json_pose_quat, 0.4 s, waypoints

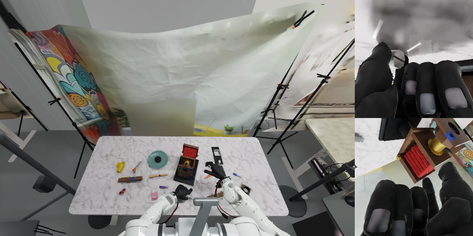R 431 -152 244, 30 94 -19, -95 30 -1, 25, tips 19 -137 207, 31 -155 193, 12 -122 113, 25 -126 115, 25 -115 98. L 317 -27 13, -23 -56 -79, 92 -40 1, 22, tips -12 150 190, 0 169 192, -9 130 109, -4 127 98, 8 126 85. Camera -88 66 1320, 69 -1 -73, -1 -100 1
{"right": {"position": [0.431, -0.152, 0.244], "rotation": [0.517, -0.459, 0.618, 0.373], "gripper": 0.025, "thumb": [0.019, -0.137, 0.207], "index": [0.031, -0.155, 0.193], "middle": [0.012, -0.122, 0.113], "ring": [0.025, -0.126, 0.115], "little": [0.025, -0.115, 0.098]}, "left": {"position": [0.317, -0.027, 0.013], "rotation": [0.180, 0.792, 0.519, -0.266], "gripper": 0.022, "thumb": [-0.012, 0.150, 0.190], "index": [0.000, 0.169, 0.192], "middle": [-0.009, 0.130, 0.109], "ring": [-0.004, 0.127, 0.098], "little": [0.008, 0.126, 0.085]}}

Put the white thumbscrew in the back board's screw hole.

{"right": {"gripper": 0.028, "index": [0.031, -0.155, 0.192]}, "left": {"position": [0.307, -0.053, 0.062], "rotation": [0.106, 0.823, 0.504, -0.238], "gripper": 0.000, "index": [-0.001, 0.169, 0.192]}}
